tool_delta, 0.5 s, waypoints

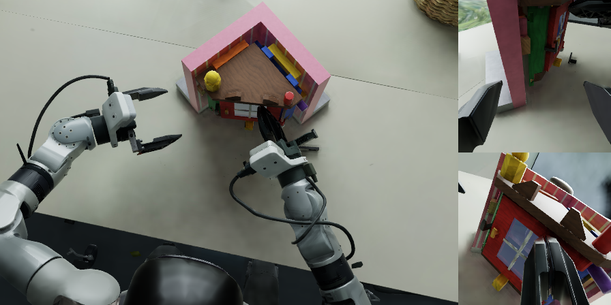R 55 778 274, -39 -1 92, 80 -51 33, 0. L -105 816 284, 93 19 31, 31 0 -95, 82. Camera 936, 0 97 25, 100 0 0

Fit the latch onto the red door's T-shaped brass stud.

R500500487500500500500 L500500500500500499501
